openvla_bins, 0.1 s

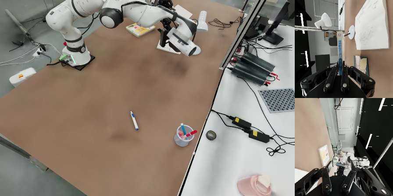R 87 -524 1146, -55 -70 46, 7 -59 -81, 70. L 236 -782 1440, 83 56 -2, -30 47 83, 16. Camera 862, 6 -59 -80

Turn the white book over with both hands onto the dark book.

128 127 127 128 129 128 202 137 126 135 130 124 125 1
